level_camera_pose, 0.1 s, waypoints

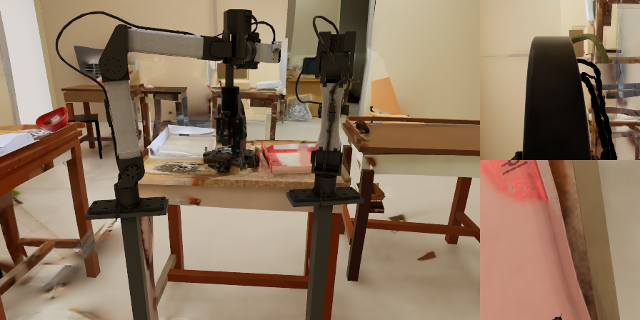R 331 279 1183, 8 96 26, 96 0 -29, 0. L 41 6 1113, 24 2 97, -4 100 -1, 25. Camera 413, 0 31 95, 100 0 0
R583570546508596526596500471000 L510502528524502597496600499025

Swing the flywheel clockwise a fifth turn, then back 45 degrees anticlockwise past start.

R583570546507596526596500471000 L522501533525498597497600503020
